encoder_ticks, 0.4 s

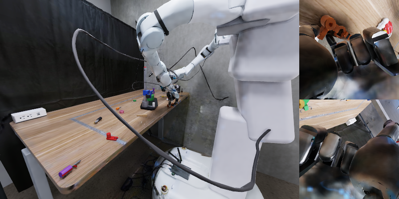R joints 25 -75 -126 -112 27 26 -30, 501 -67 234, 4 93 -37, -100 1 -7, 86, tips -35 -114 246, -34 -217 245, -5 -143 145, 21 -138 143, 37 -147 131. L joints -20 42 114 -111 72 -26 0, 327 -30 11, 30 2 -95, -13 -99 -6, 16, tips -40 154 228, -40 180 226, -20 155 132, 0 156 130, 15 166 116. Camera 20 779 294, 52 -82 -26, -84 -54 0
2335,1195,612,773,2352,2341,1711,86,-35,-114,246,-34,-217,245,-5,-143,145,21,-138,143,37,-147,131,1821,2530,3351,782,2864,1754,2046,16,-40,154,228,-40,180,226,-20,155,132,0,156,130,15,166,116

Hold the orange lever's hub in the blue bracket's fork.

2327,1199,610,788,2372,2369,1719,89,-34,-114,246,-34,-217,245,-5,-142,145,21,-138,143,37,-147,131,1806,2540,3347,759,2852,1748,2032,0,-38,158,226,-39,176,225,-20,155,132,0,156,130,15,166,116
